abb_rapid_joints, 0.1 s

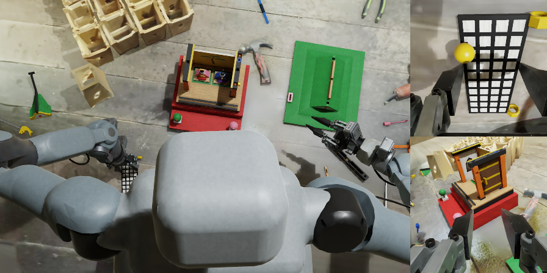R joints -106 27 22 84 53 34 -47, 266 -313 247, 55 76 -34, 77 -62 -14, 31. L joints 21 -35 78 -87 -120 29 -28, 161 279 15, -25 -12 -96, 2 -99 11, 58. Camera 13 18 1544, 17 -1 -99, -3 -100 0
T_ROB_R: MoveAbsJ [-105.6,27.1,22.5,83.8,52.7,34.2,-47.3], vmax, fine, tool0;
T_ROB_R: g_MoveTo 31.2;
T_ROB_L: MoveAbsJ [21.3,-34.5,78.0,-86.9,-120.1,29.5,-27.9], vmax, fine, tool0;
T_ROB_L: g_MoveTo 57.8;

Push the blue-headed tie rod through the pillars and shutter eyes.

T_ROB_R: MoveAbsJ [-119.0,28.9,28.2,86.0,49.8,36.4,-40.9], vmax, fine, tool0;
T_ROB_R: g_MoveTo 30.7;
T_ROB_L: g_MoveTo 17.1;
